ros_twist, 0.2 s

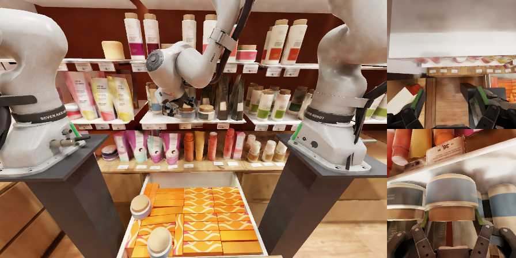R 279 10 618, 70 -28 -66, 37 93 0, 76. L 137 683 956, 49 -1 -87, 1 -100 2, 91. Camera -427 -3 851, 89 -3 -46, -2 -100 1

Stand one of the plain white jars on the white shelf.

right_twist: {linear: {x: 0.003, y: -0.001, z: -0.009}, angular: {x: 0.00, y: 0.00, z: 0.00}}
right_gripper: {position: 0.041}
left_twist: {linear: {x: 0.000, y: 0.000, z: 0.000}, angular: {x: 0.00, y: 0.00, z: 0.00}}
left_gripper: {position: 0.091}
